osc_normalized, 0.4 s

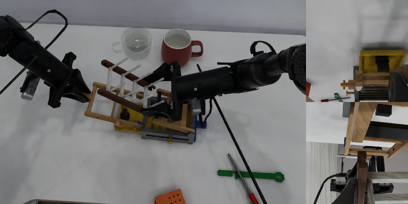R 383 16 129, 0 92 -40, -100 -2 -7, 80. L 396 175 101, -3 -53 -85, 100 -6 1, 14. Camera 8 -16 694, 54 3 -84, 5 -100 0

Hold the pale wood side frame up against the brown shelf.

[0.000, 0.000, 0.000, 0.000, 0.000, 0.000, 0.22, 0.000, 0.000, 0.000, 0.000, 0.000, 0.000, 0.77]
